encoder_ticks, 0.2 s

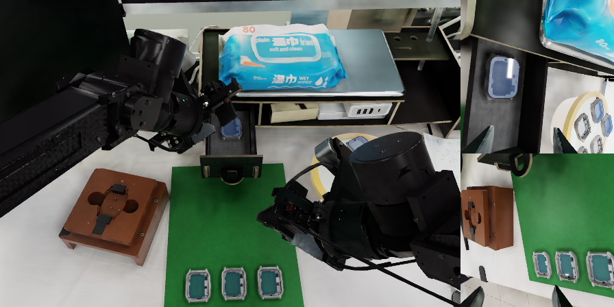R joints 33 79 52 -19 -17 59, 290 -51 148, 38 61 -70, -17 -70 -70, 48. L joints -26 119 99 -26 16 -44, 481 13 132, 44 -55 -70, 5 -77 64, 44. Camera 72 19 604, 59 -3 -80, -5 -100 0
2423,2947,2643,1834,1855,2719,48,1747,3397,3170,1747,2233,1544,44

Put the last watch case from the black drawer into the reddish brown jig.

2365,2915,2573,1962,1729,2766,48,1713,3456,3290,1631,2110,1594,42
